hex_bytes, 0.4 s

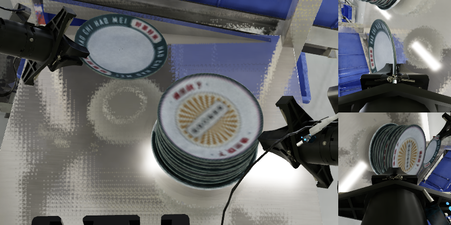R 188 608 374, -57 68 46, -52 -73 45, 0. L -148 635 575, 67 66 35, -55 75 -37, 6. Camera 762, 3 82 57, 100 -4 0

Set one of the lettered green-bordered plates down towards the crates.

7D375E84B80E80A80AFFF7E39BB9647FF7F3808FFF
